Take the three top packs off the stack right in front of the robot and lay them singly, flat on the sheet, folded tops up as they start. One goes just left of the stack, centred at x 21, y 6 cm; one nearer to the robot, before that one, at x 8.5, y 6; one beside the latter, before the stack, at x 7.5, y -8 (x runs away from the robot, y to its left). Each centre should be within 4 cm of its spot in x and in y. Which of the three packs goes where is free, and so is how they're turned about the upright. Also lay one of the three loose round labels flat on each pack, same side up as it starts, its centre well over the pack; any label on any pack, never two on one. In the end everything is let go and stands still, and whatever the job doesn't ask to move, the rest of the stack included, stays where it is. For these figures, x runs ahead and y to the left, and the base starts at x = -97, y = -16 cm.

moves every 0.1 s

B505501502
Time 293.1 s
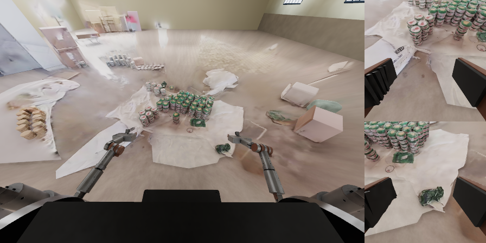C548 R617692382500567574600503497072e618648249 L389689386502564577600501497072e381647253 E500548

R499498502 L498499501 B510503501
R499498502 L498499501 B514504500
L498500501 B518505500
L498499501 B519505500
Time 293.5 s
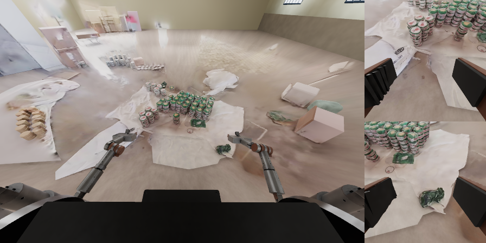C548 R617692382500567574600503497072e618648249 L389689386502564577600501497072e381647252 E500548

L499499501 B519505500
B519505500
B519505500
B519505500
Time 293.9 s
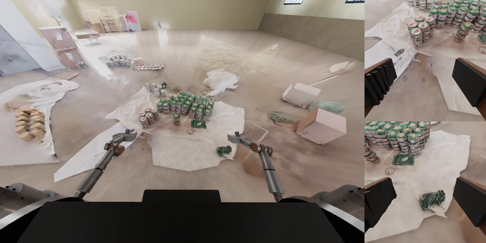C548 R617692382501567575600503497072e618648249 L389689386502564577600501497072e381647252 E500548

B519505500
B519506500
B519506500
B519506499
